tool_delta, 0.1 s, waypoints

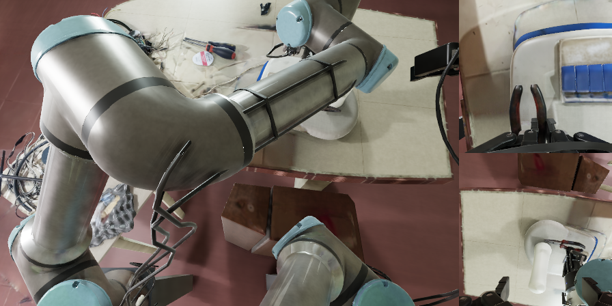R 333 352 282, 0 91 42, -100 0 0, 87. L 209 659 452, -5 98 -18, 30 18 94, 13. Camera 772, 0 92 39, 100 0 0

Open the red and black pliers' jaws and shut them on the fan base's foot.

R500500501499500500501 L499505527488501499487
